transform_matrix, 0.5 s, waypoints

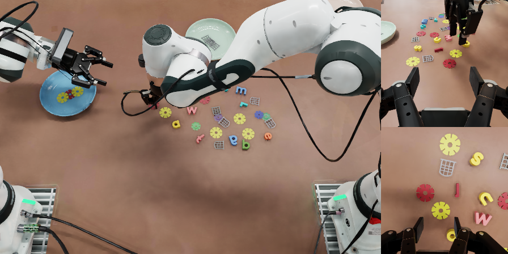R 340 69 64, 0 2 -100, 19 -98 -2, 55. L 421 253 124, -21 -92 -33, -98 22 0, 70. Camera -214 -5 1083, 42 -1 -91, -2 -100 0
right matrix: 0.982 0.187 0.001 0.340 0.187 -0.982 0.016 0.069 0.004 -0.016 -1.000 0.064; gripper: 0.055
left matrix: -0.071 -0.976 -0.205 0.421 -0.325 0.217 -0.920 0.253 0.943 0.002 -0.333 0.124; gripper: 0.070

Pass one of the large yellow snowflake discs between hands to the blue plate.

right matrix: 0.981 0.193 -0.001 0.340 0.193 -0.981 0.002 0.067 -0.001 -0.002 -1.000 0.006
left matrix: -0.071 -0.976 -0.205 0.421 -0.327 0.217 -0.920 0.253 0.942 0.002 -0.334 0.124
